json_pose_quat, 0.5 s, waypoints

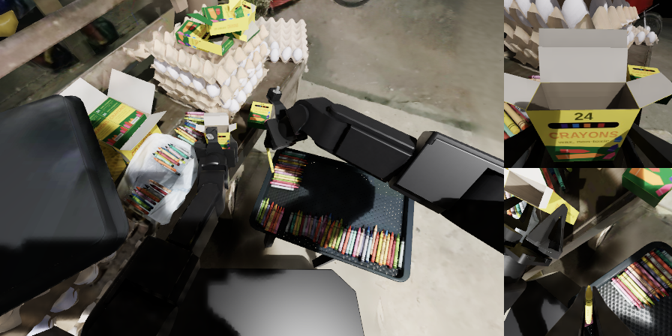R 578 -21 113, 19 45 -87, 48 -82 -31, 6. L 634 124 56, 97 4 -24, 4 -100 0, 70. Base. Camera 219 24 596, 50 0 -86, 1 -100 1
{"right": {"position": [0.578, -0.021, 0.113], "rotation": [0.202, -0.942, -0.224, -0.149], "gripper": 0.006}, "left": {"position": [0.634, 0.124, 0.056], "rotation": [0.011, -0.786, -0.017, -0.618], "gripper": 0.070}, "base": [0.000, 0.000, 0.000]}

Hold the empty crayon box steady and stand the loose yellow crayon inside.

{"right": {"position": [0.635, 0.019, 0.194], "rotation": [0.300, -0.805, -0.423, -0.287], "gripper": 0.000}, "left": {"rotation": [0.011, -0.787, -0.017, -0.617], "gripper": 0.064}}
